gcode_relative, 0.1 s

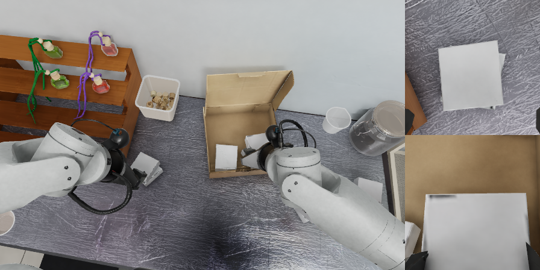R 420 -100 79, 52 17 -83, 31 -95 0, 62. L 296 222 133, 28 -13 -95, -41 -91 0, 82. Camera 106 9 815, 40 7 -91, 17 -99 0

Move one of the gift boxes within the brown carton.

T1 G91 G1 X14.5 Y1.4 Z3.8 A-0.1 B0.2 C-0.9 S57.6
